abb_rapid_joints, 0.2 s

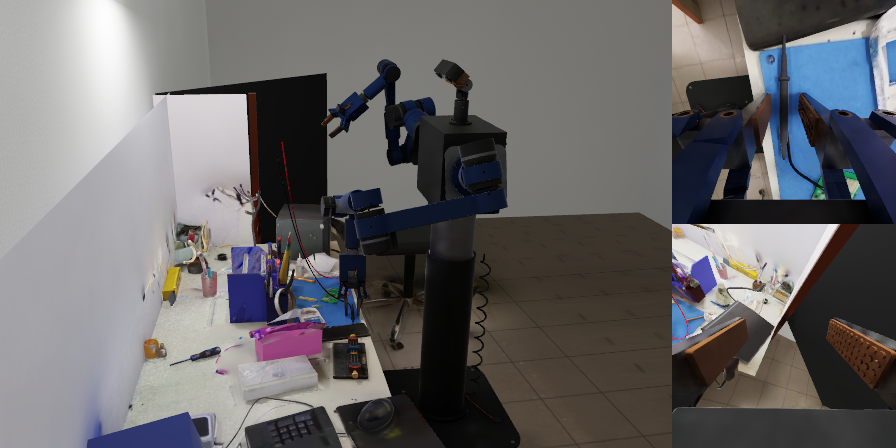R joints 85 -65 -145 84 122 -16, 314 -506 459, 76 1 -65, 31 -89 35, 75. L joints 11 88 -72 101 -81 11, 287 113 20, 2 22 -98, 99 -10 0, 28. Camera 508 1776 918, -10 -93 -34, -99 10 0
T_ROB_R: MoveAbsJ [84.7,-65.2,-145.5,84.4,122.3,-16.2], vmax, fine, tool0;
T_ROB_R: g_MoveTo 74.6;
T_ROB_L: MoveAbsJ [10.6,88.1,-72.0,100.8,-81.4,11.0], vmax, fine, tool0;
T_ROB_L: g_MoveTo 28.3;

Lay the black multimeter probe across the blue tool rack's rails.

T_ROB_L: MoveAbsJ [10.4,88.0,-72.0,100.6,-81.4,11.0], vmax, fine, tool0;
T_ROB_L: g_MoveTo 0.0;
